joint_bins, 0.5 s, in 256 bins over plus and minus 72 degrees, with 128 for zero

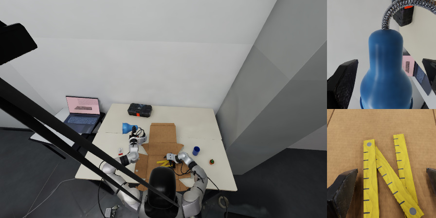R joints -61 -37 67 34 35 -8 58, 292 -12 22, -12 80 -59, 99 14 -1, 82. L joints -95 75 -86 -21 -3 68 -12, 427 234 254, 93 24 -27, -31 16 -94, 75. Camera -79 -15 1034, 69 4 -72, 5 -100 0

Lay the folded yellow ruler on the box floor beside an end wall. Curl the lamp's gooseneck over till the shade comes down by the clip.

129 130 128 132 127 125 128 255 129 123 128 141 128 120 129 235
